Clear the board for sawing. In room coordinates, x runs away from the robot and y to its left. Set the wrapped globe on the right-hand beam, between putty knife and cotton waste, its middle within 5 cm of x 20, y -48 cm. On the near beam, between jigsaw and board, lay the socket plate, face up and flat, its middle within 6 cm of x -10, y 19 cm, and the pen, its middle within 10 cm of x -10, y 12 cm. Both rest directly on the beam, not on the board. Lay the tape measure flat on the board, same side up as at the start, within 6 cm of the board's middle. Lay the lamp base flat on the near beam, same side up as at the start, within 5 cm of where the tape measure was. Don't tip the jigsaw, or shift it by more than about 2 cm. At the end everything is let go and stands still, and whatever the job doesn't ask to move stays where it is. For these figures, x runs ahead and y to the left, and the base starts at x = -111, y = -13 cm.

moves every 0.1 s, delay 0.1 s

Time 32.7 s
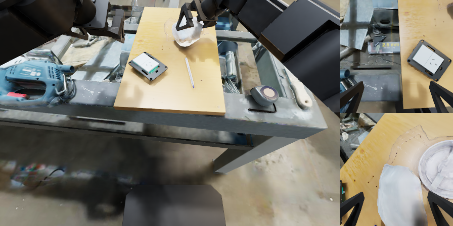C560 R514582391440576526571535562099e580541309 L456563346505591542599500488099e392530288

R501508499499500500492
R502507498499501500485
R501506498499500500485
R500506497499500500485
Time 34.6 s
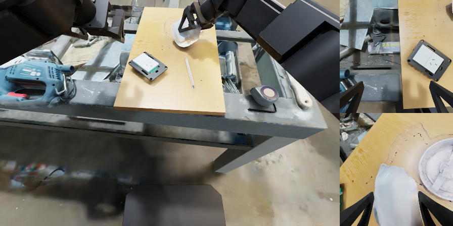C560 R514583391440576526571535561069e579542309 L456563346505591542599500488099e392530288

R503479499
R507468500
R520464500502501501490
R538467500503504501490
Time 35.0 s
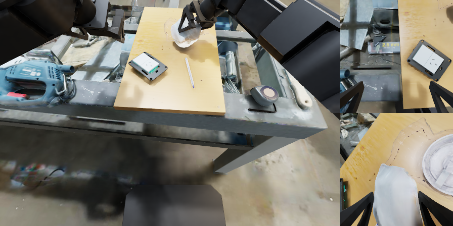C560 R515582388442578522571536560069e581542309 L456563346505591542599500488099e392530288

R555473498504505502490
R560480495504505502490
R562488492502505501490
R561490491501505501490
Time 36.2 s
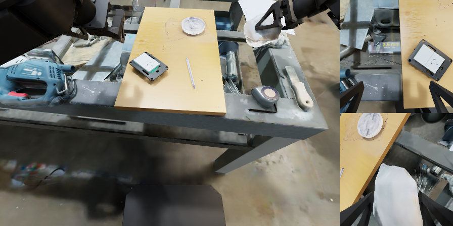C560 R581575379448577536582535546069e620541285 L456563346505591542599500488099e392530288

R565493493501508501490
R563493495501509501490
R550496496502506501490
R542500498502506501490
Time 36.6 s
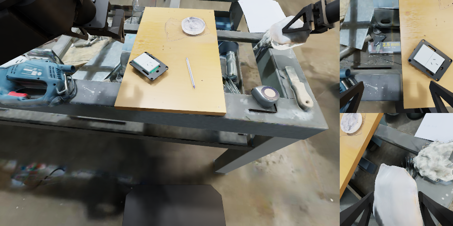C560 R603576376450577539585535540069e625539280 L456563346505591542599500488099e392530288

R529507499501504501490
R521512500501503501490
R514516501
R507516501
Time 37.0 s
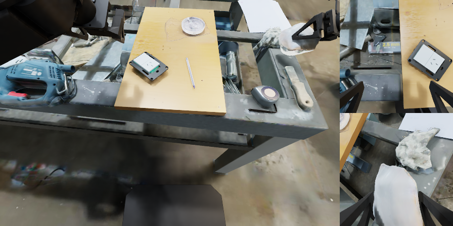C560 R613582374452577541586535536069e626539279 L456563346505591542599500488099e392530288

R500512503
R497508504
R500504503
R501503502
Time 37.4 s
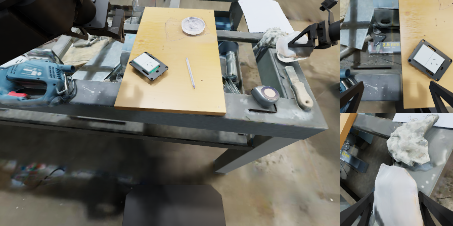C560 R613588374452577542587535536069e625540280 L456563346505591542599500488099e392530288

R501501502
hold
hold
hold
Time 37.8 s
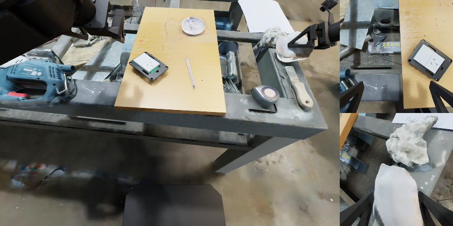C560 R614588375451576543586535536069e625540280 L456563346505591542599500488099e392530288

R500500501500500500532 L502500500499503500500
R500500501500500500532 L503501501499506501500
R500499502500500500524 L505503501499512501500
R500495502501500500506 L506504502499518502500e493485496
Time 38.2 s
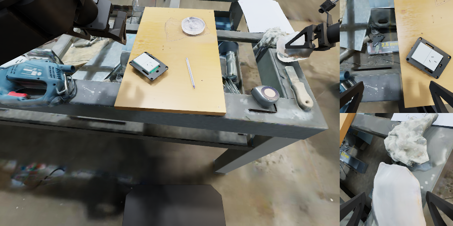C560 R614590375452576542587535535096e624541280 L458563346507591541598502479099e391530288

R500494502 L502504504499520503500e491479495
R500495501 L497502506499521506500
R504491498 L502504505498522504500
R508487495 L503506506498522504500
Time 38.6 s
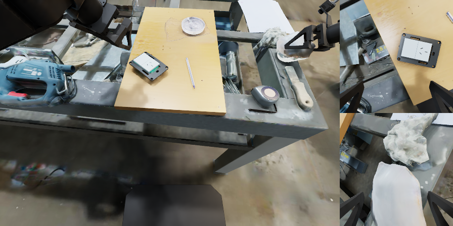C560 R614590374452577542587535535098e625540280 L463564346517592535584505446099e390525287

R513474490 L502505506498521504500e501483503
R522465485 L503504508498521503500e504480506
R521461479 L502503508499522505500
R516463475 L504506508498522504500
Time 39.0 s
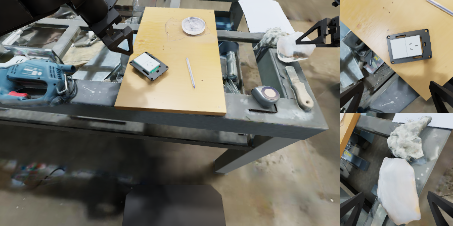C560 R619582370452577542587536534098e629538275 L466566347523594526559508420099e391520289

R492477466501496494492 L508507507498523503500
R473488460500495490492 L511505507498523503500
R453498455499491488490 L509503508498522504500e519485517
R446500454499490488495 L509503508498522504500e522483519
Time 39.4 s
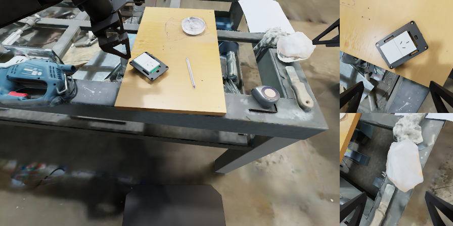C560 R618575358458581540590530533090e637535261 L469568347526596515526508404099e395518293

R444501453500490488500 L508503508498523504500
R446504453499491488500 L509505508498523503500
R447505452498491489500 L510506508498522504500
R447505453499491489500 L509505509499522504500
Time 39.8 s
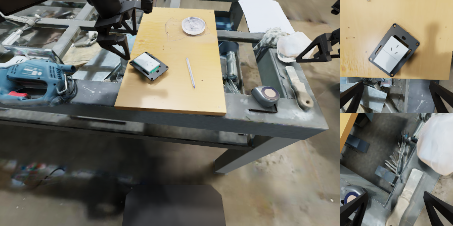C560 R600577342470588536591516537086e642533251 L472570348524597503488506401099e404514300

R452505455499492490500 L509504510500522504500
R455504457498492492500 L509504510499522504500e534495518
R464503466498493494500 L509503509499521504500e534498517
R469502472499494495500 L508501510500518504500
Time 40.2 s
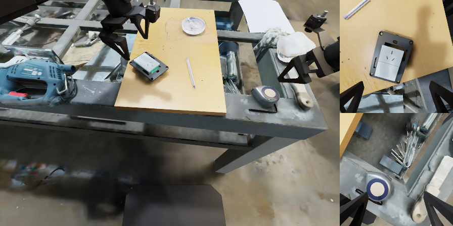C560 R585579327480593532590504543086e642533250 L476572349518598493453502412099e416512307

R478502481500496497500 L508502507500514502500
R480502486499496499500 L508494505499512501500
R490502492e500494504 L505493503501510503500
R493501496e501491503 L509499496500508502500
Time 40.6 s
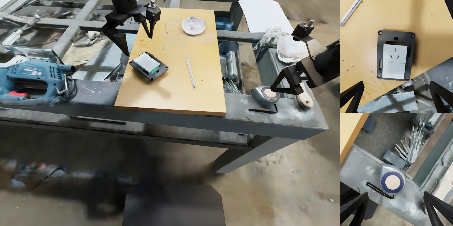C560 R579580321484594530589501545086e642534251 L477572353514598490438501421099e425504310

R497496498 L505504495499505501500
R500495499 L501504496
R500496498 L500504498
R501497498 L501503498
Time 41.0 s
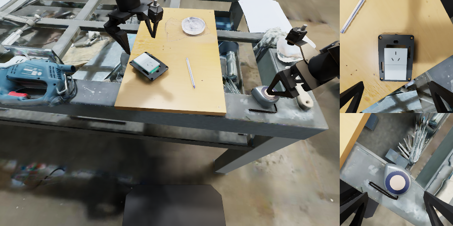C560 R577581320484594529589501546086e641533253 L478572353514598489434501425099e428502310

R500497499 L501503498
L501503498
L502502498
L501501499
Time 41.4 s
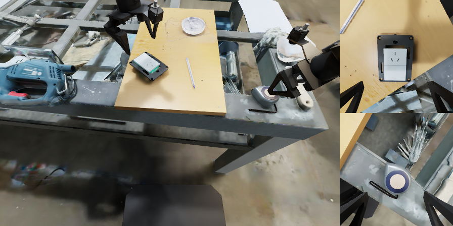C560 R577580320484594529588501547086e642532252 L479572352513599489434500425099e428502310

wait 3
L501506500
L503511499
L505523497e506501502
L507533493499501500500e509504503
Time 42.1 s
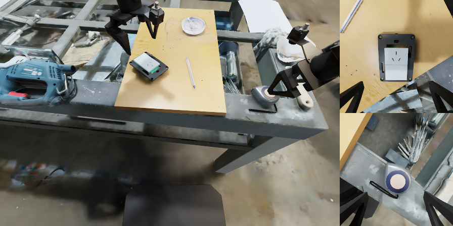C560 R577580320484594529588501547086e642532252 L479574353513599491434501425099e428502311

L503532491498502502500
L506526492
L505523494
L502519495e508498502
